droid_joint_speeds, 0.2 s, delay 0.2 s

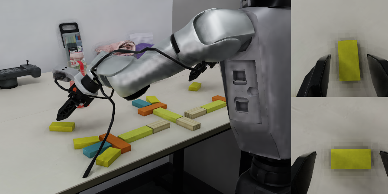R joints -64 -49 35 46 29 46 43, 401 -236 48, 49 29 -82, 46 -89 -3, 75. L joints -56 44 -40 26 -102 18 71, 385 266 44, 48 48 -73, 69 -72 -2, 43. Camera -393 630 386, 73 -60 -34, -63 -77 0

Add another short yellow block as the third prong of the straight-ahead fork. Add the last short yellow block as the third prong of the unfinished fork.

[0.01, -0.02, 0.00, -0.05, 0.01, 0.03, -0.01, 0.08, 0.03, -0.01, 0.04, -0.05, 0.03, -0.01, 0.00, 0.47]
